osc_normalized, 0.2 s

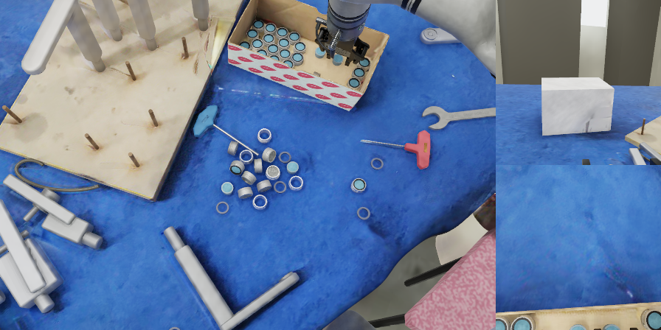R 443 -433 31, 8 -27 -96, -95 -32 1, 29. L 425 333 203, 93 -25 -27, -25 -97 4, 63. Camera 216 35 742, 26 -26 -93, -71 -70 0

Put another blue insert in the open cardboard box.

[-0.023, 0.089, 0.208, 0.001, 0.020, 0.060, 0.09, 0.000, 0.000, 0.000, 0.000, 0.000, 0.000, -1.00]
